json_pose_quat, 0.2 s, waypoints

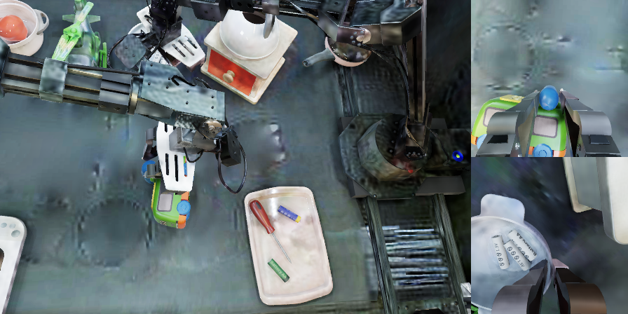R 202 -5 50, 0 2 -100, -76 -65 -1, 3. L -44 38 91, -4 40 -92, 100 4 -3, 22. Camera -253 3 713, 33 -18 -92, -7 -98 17
{"right": {"position": [0.202, -0.005, 0.050], "rotation": [0.009, -0.907, 0.420, 0.003], "gripper": 0.003}, "left": {"position": [-0.044, 0.038, 0.091], "rotation": [0.157, -0.681, -0.703, -0.130], "gripper": 0.022}}

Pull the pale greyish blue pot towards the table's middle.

{"right": {"position": [0.203, -0.007, 0.049], "rotation": [0.005, -0.906, 0.422, 0.002], "gripper": 0.000}, "left": {"position": [-0.048, 0.033, 0.101], "rotation": [0.191, -0.665, -0.696, -0.192], "gripper": 0.000}}
